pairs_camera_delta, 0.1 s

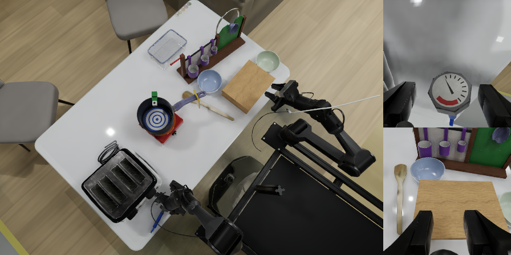R 345 -161 981, -60 -44 67, 66 -74 11, 29. L -125 375 1062, -42 46 78, 80 59 9, 64. Camera 1154, 0 -25 -97

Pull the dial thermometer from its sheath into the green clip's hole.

R: position x=+0 y=+0 z=+0 grip=+1 | L: position x=+2 y=+4 z=+4 rotation rx=-0.5 ry=+0.4 rz=-0.3 grip=+1
